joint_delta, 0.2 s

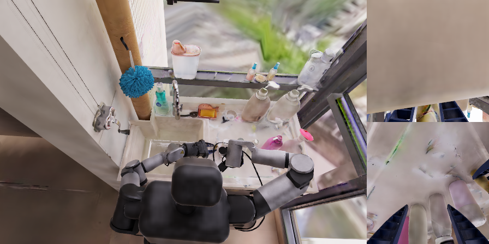R joints -94 -84 90 -138 -71 79 -144, 327 -277 100, 26 -20 -94, 71 71 4, 66. L joints -44 21 -52 -79 -95 -23 136, 418 -179 22, 29 -88 -38, 94 34 -6, 28. Camera -90 11 1187, 51 2 -86, 6 -100 2

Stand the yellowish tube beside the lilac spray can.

R500500500500500500500501 L501498498510513502518480
